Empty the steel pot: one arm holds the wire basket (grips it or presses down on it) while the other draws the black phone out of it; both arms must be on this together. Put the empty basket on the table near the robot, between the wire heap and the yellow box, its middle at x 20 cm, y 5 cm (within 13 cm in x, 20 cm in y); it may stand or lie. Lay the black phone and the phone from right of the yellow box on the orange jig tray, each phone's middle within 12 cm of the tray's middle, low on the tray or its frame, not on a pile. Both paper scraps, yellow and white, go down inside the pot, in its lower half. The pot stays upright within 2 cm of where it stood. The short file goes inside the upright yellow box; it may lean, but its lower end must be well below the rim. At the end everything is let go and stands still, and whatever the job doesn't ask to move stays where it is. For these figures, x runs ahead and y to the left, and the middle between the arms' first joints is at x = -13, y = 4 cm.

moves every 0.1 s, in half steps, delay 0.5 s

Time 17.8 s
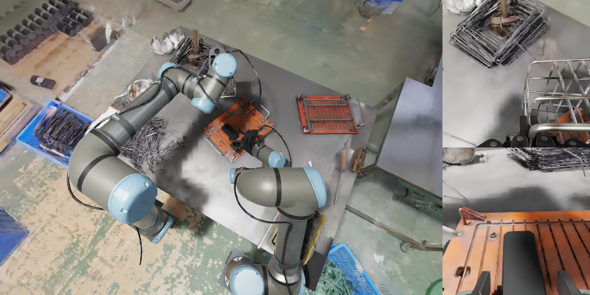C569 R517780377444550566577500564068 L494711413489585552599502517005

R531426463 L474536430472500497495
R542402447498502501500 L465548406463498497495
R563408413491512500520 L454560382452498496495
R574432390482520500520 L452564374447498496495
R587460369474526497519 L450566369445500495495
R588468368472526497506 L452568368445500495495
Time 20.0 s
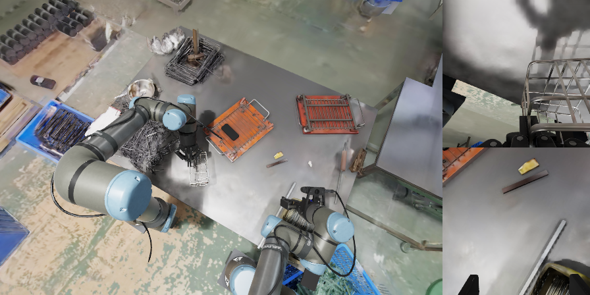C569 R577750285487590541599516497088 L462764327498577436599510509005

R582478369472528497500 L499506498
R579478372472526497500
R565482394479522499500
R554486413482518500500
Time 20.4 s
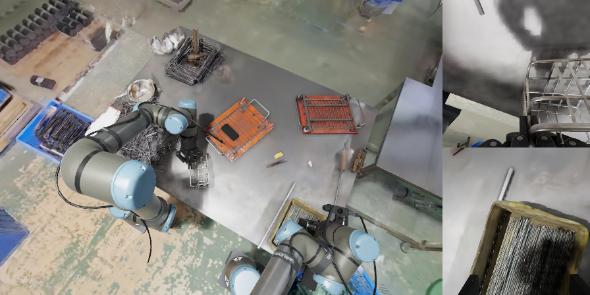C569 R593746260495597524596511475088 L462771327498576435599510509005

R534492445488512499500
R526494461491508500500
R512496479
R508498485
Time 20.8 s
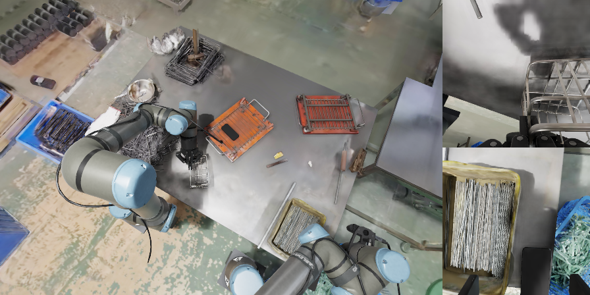C569 R610741235499600506590503456088 L462772327498576435599510509005

R502498495
hold
hold
hold
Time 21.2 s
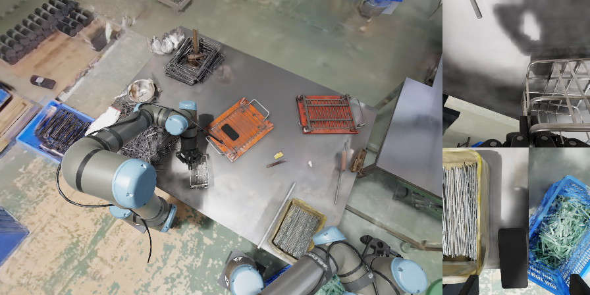C569 R614740227500600500587500450088 L462773327498576435599510509005

hold
L500500500500500500525
L500500500500500500525
L500500500500500500525
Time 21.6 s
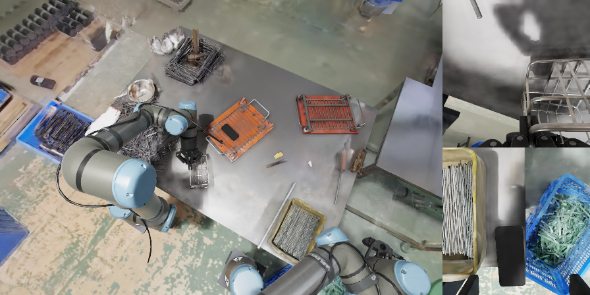C569 R615740226500600500587500450088 L462773327498576435599510509005

L500500500500500500513
hold
hold
L501486513
L501470526
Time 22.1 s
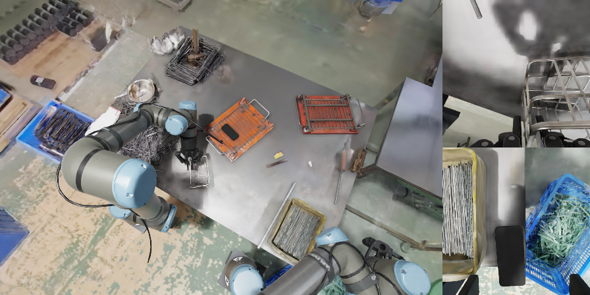C569 R615740226500600500587500450088 L462773327498576435599510509030

L503442549
L505426564
L535428556505500497519
L562444537508500498519
L608466509514502498518
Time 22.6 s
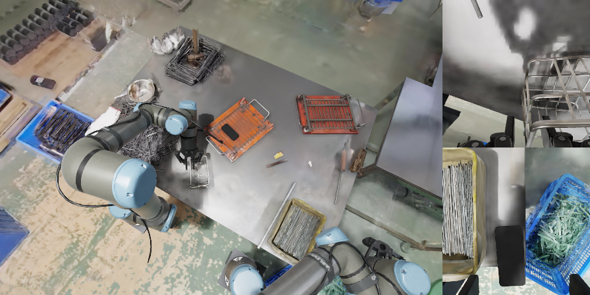C569 R615740226500600500587500450088 L462770329498576435599510509030

L633476497517502499500
L653492488522504499500
L653500488520502500500
L654510490520502500500
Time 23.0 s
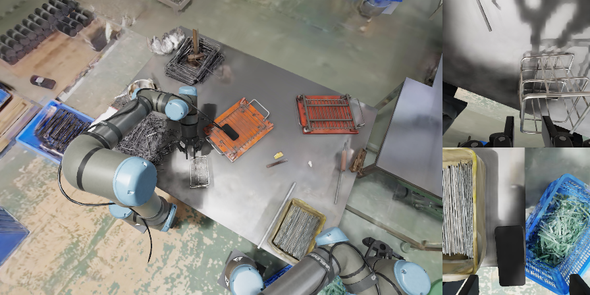C569 R615740226500600500587500450088 L465760337499577436599509509038

L654514490519502498500
L654520490521504497500
L653522488521504497500
L653524488520502500500
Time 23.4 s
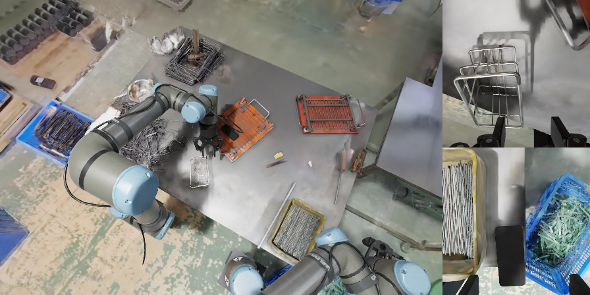C569 R615740226500600500587500450088 L489756337498584445599508508049

L653522488520502500500
L653524488520502500500
L653522488521502497500
L652524489521502497500
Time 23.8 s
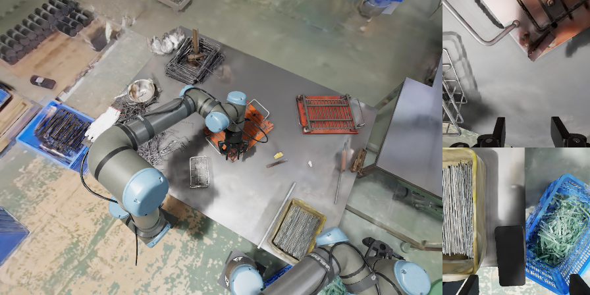C569 R615740226500600500587500450088 L516759335498590456600506507049

L652524486519504498500
L653522488520504500500
L653522488520502500500
L652520489522502499500
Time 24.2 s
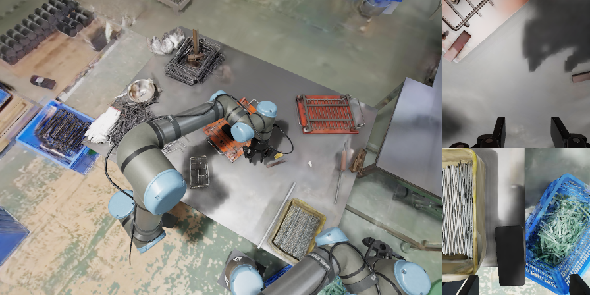C569 R615740226500600500587500450088 L548764333498595469600504506049

L652520486519502498500
L646516487519504498500
L637516487517502499500
L610512490515502500500
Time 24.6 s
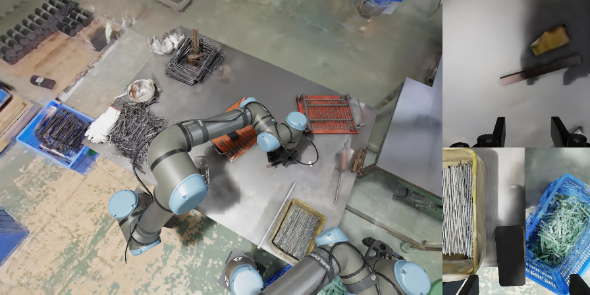C569 R615740226500600500587500450088 L572768331499598480600502505049

L589508492511500499500
L557506493506502499500
L540504495506500499500
L521502497
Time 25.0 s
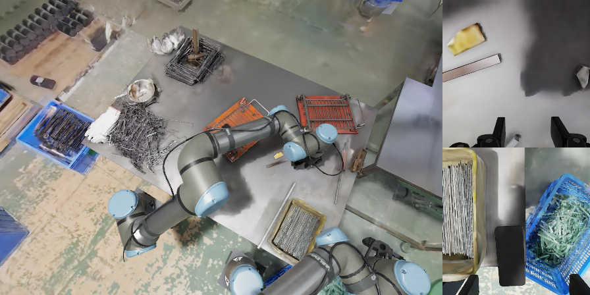C569 R615740226500600500587500450088 L599771329500600492600501503049

L514500498
L507500497
L504500498
hold
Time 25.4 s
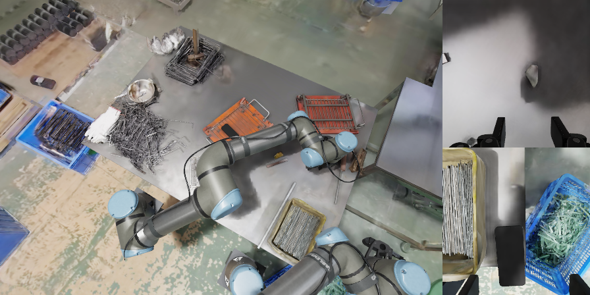C569 R615740226500600500587500450088 L614773328500600499600500502049

hold
hold
L500510513
L498520529
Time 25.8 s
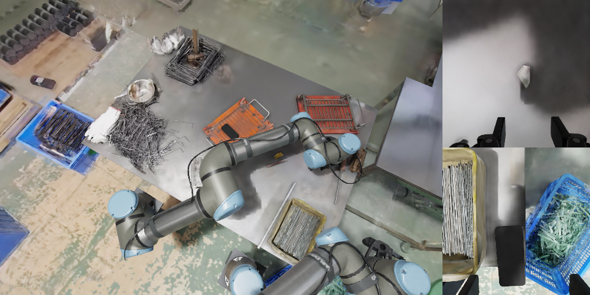C569 R615740226500600500587500450088 L616774328500600500600500503049

L495534551
L495542560
L495542551
L496540535
L499528516
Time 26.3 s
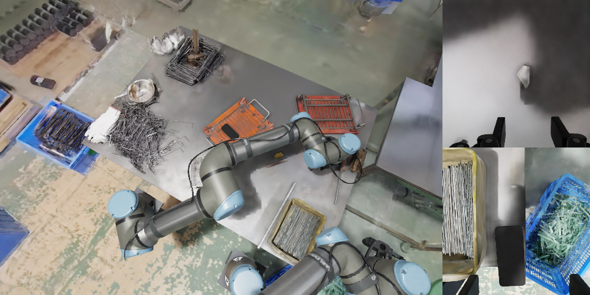C569 R615740226500600500587500450088 L616774329500600500600500503049

L499530507
L498522501
L500516500
L500508500
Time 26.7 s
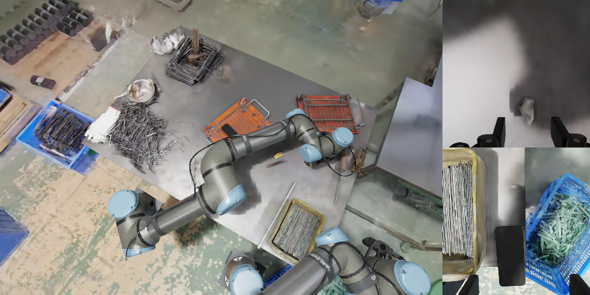C569 R615740226500600500587500450088 L615781338500600500600500503049

hold
hold
hold
L500502500
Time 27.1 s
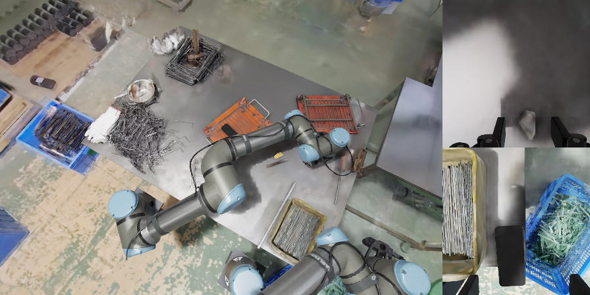C569 R615740226500600500587500450088 L615786339500600500600500503049

L500506500
L500506500500500500460
L498504501500500500460
L497502499500500500460
L497502499500500500469
L500496500500500500484
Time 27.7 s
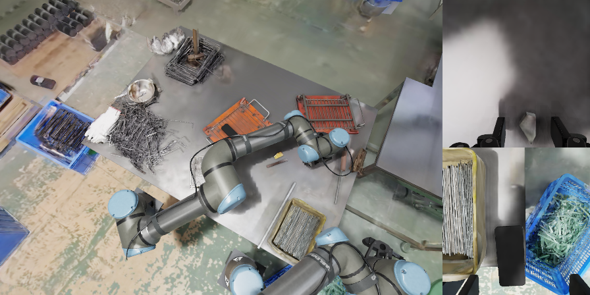C569 R615740226500600500587500450088 L615786339500600500600500503049

L500496500500500500486
L500496500500500500486
L500502500500500500487
hold
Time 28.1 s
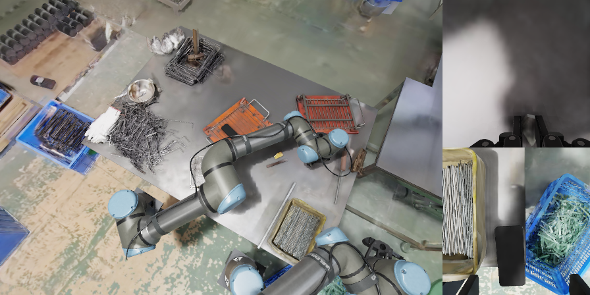C569 R615740226500600500587500450088 L615788339500600500600500503015

hold
L500480500
L498460501
L478438510
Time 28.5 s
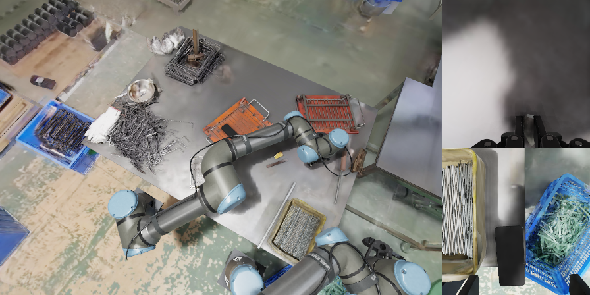C569 R615740226500600500587500450088 L615787339500600500600500503013

L458428519
L412446539
L385468552
L361486561
L361486563
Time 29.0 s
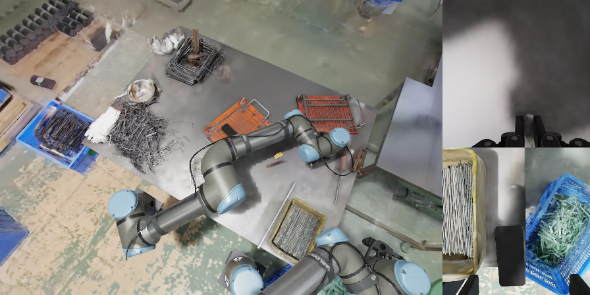C569 R615740226500600500587500450088 L614783339500600500600500503013

L359488562
L360486563
L359486562
L357488562
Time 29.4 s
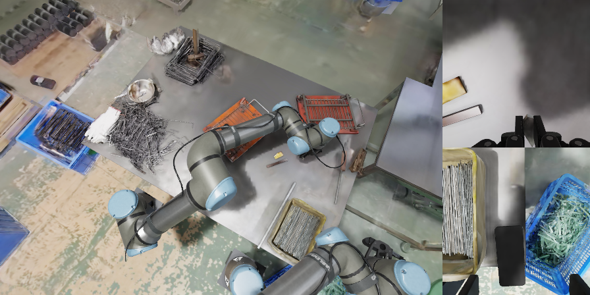C569 R615740226500600500587500450088 L599775346500600500600500503013

L357488562
L358488564
L360488563
L359488562
